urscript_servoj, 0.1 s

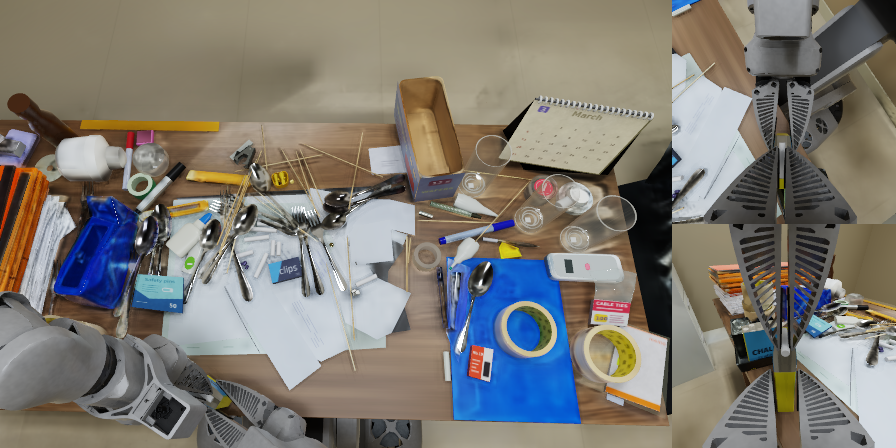R joints -95 -36 -36 -128 15 -33 15, 381 124 48, 44 77 -47, 87 -50 0, 30. L joints -26 55 128 -122 -26 24 -57, 387 133 110, -11 -18 -98, -87 49 1, 7. Camera 404 -78 812, 34 2 -94, 3 -100 -1
servoj([-1.6612, -0.6321, -0.6197, -2.2345, 0.2535, -0.5751, 0.2562]) # right
rq_move(191) # right
servoj([-0.4590, 0.9563, 2.2364, -2.1285, -0.4525, 0.4215, -0.9944]) # left
rq_move(240) # left

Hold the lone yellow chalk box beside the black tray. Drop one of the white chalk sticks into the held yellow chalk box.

rq_move(195) # right
servoj([-0.4503, 0.9525, 2.2397, -2.1278, -0.4450, 0.4234, -0.9821]) # left
rq_move(249) # left
